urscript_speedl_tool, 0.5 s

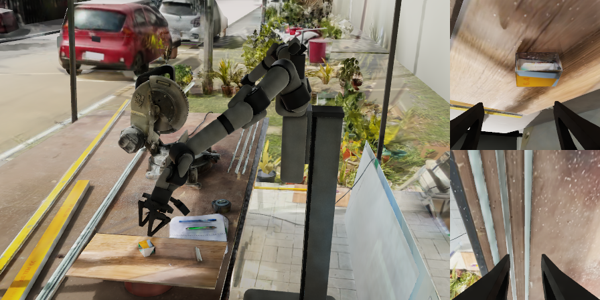R 75 724 2387, 1 99 14, -99 -1 14, 29. L -237 700 1232, -42 87 -25, 52 0 -85, 66. Camera 853, 0 34 94, 100 0 0

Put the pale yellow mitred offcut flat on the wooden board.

speedl(in_tool([0.000, 0.000, 0.000, 0.00, 0.00, 0.00]), a=5) # right
rq_move(170) # right
speedl(in_tool([0.022, -0.054, -0.013, 0.01, 0.06, -0.04]), a=5) # left
rq_move(62) # left
